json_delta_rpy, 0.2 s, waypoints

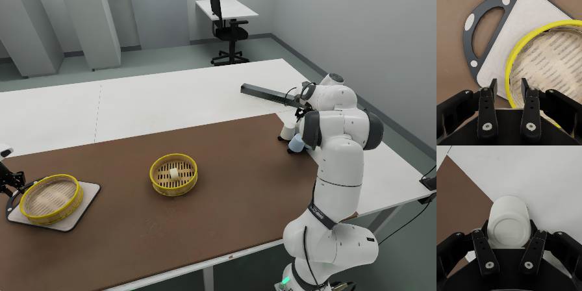R 665 -761 98, 32 2 -95, -69 -68 -25, 63. L 563 607 111, 2 -4 -100, 7 -100 4, 40. Camera -213 -11 897, 71 -21 -68, -28 -96 0

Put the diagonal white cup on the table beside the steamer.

{"right": {"position": {"x": -16.1, "y": -3.6, "z": 42.3}, "rotation": {"roll": 0.4, "pitch": 0.1, "yaw": 0.0}, "grip": 0.26}, "left": {"position": {"x": -8.6, "y": 1.5, "z": 15.1}, "rotation": {"roll": 0.4, "pitch": 1.1, "yaw": 0.4}, "grip": 0.46}}
